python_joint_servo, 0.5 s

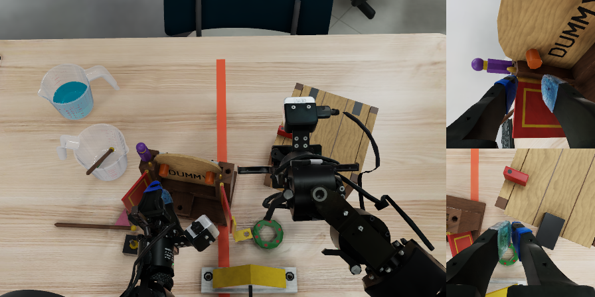R joints 16 28 -38 117 13 -44 -81, 302 -104 195, 58 -1 -81, 2 -100 2, 0. L joints 17 -10 27 76 67 33 19, 281 109 109, 98 3 -17, -15 -30 -94, 24. Camera 1 2 865, 43 0 -90, 0 -100 0
right.servo_j([0.287, 0.494, -0.671, 2.043, 0.227, -0.762, -1.421])
right.gripper.move(0.000)
left.servo_j([0.299, -0.169, 0.476, 1.334, 1.178, 0.571, 0.336])
left.gripper.move(0.024)

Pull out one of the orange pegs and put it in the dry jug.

right.servo_j([0.292, 0.304, -0.592, 1.899, 0.061, -0.761, -1.466])
left.servo_j([0.256, -0.150, 0.481, 1.254, 1.223, 0.610, 0.344])
left.gripper.move(0.023)
